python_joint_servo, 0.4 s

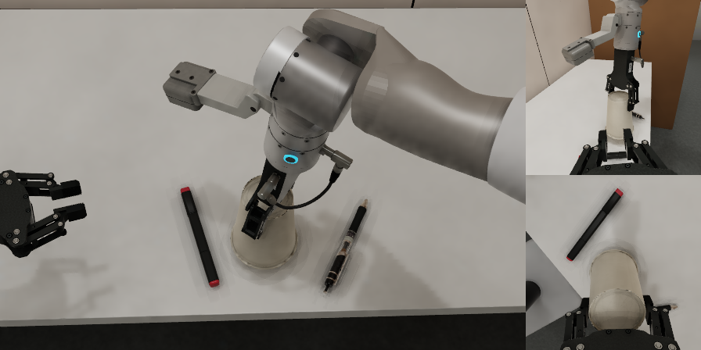R joints 103 14 -107 -77 96 67 6, 453 11 117, 5 13 -99, 89 -46 -2, 64. L joints -87 81 117 -94 -80 -31 -51, 400 211 207, 36 -93 -11, -93 -37 0, 21. Camera 61 -15 854, 51 4 -86, 7 -100 -1
right.servo_j([1.805, 0.242, -1.869, -1.342, 1.679, 1.175, 0.103])
right.gripper.move(0.064)
left.servo_j([-1.526, 1.406, 2.043, -1.644, -1.393, -0.533, -0.886])
left.gripper.move(0.021)

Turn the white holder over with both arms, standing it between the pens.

right.servo_j([1.833, 0.168, -1.950, -1.274, 1.715, 1.171, 0.118])
right.gripper.move(0.022)
left.gripper.move(0.022)
